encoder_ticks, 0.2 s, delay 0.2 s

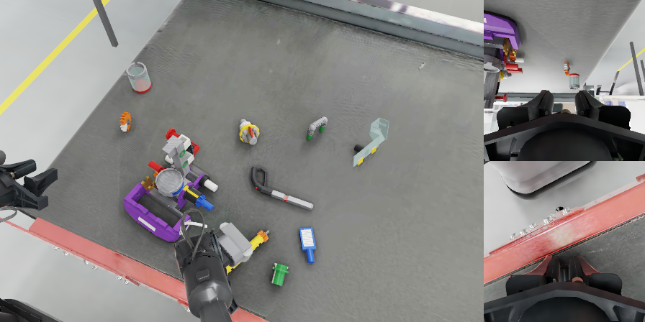R joints 41 99 -61 1 57 67, 230 -88 19, -2 0 -100, 46 89 0, 11. L joints 6 52 -35 -7 24 8, 286 276 177, 81 -3 -58, 3 100 -1, 28. Camera 131 -195 760, 46 17 -87, 35 -94 0
2518,3177,1359,2059,2700,2807,11,2113,2634,1650,1965,2319,2135,28

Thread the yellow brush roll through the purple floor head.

2518,3148,1333,2055,2747,2798,0,1999,2676,1609,2143,2332,1913,52
